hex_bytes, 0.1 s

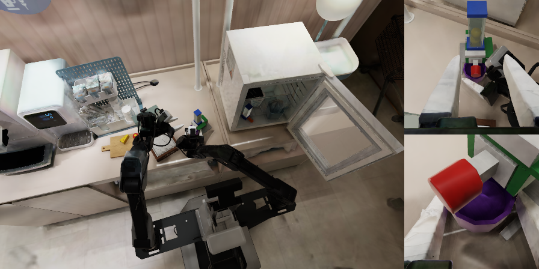R -47 1121 561, 3 46 89, 100 -1 -3, 67. L -119 919 508, 71 42 56, 62 0 -78, 46. Camera 1136, 0 90 43, 100 0 0

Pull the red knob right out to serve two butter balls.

7FD8017898008008003967A980183980381F8088AB
